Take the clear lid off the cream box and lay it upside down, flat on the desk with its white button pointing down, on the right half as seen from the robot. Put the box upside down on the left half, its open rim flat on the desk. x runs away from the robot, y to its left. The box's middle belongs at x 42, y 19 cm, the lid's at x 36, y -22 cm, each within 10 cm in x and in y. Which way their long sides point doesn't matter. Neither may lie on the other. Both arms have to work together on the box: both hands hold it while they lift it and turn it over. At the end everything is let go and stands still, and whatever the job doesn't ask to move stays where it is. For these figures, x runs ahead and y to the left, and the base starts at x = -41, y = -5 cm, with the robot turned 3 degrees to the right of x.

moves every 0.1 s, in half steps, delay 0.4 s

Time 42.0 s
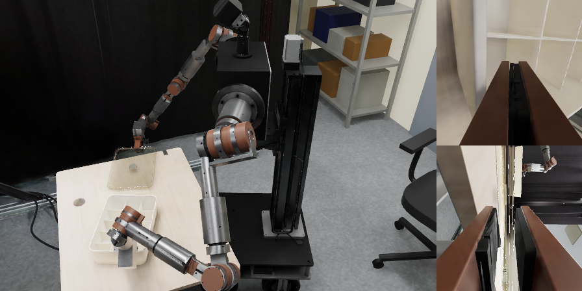C534 R397780656506500400501400500010e443723713 L423769490497582557495443582000e496714416 E500550

R500506500
R500506500
R500506500
R498506500
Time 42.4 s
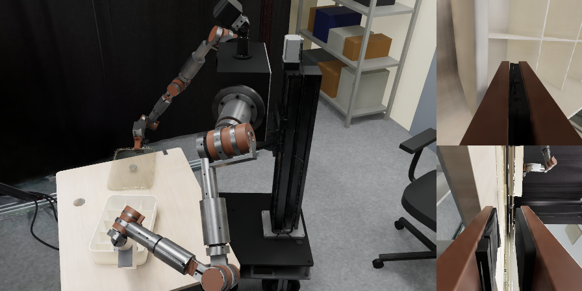C534 R397781656506500400501400500010e443724713 L423769489497583556495443582000e495715416 E500550

R498504500
R500504500
Le506504506
Le506504504
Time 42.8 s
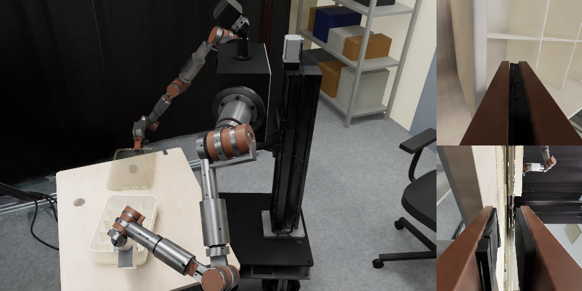C534 R397781656506500400500400500010e443725713 L423769489497582556495443582000e495715416 E500550

hold
hold
hold
R500502500500500500514 L500496500
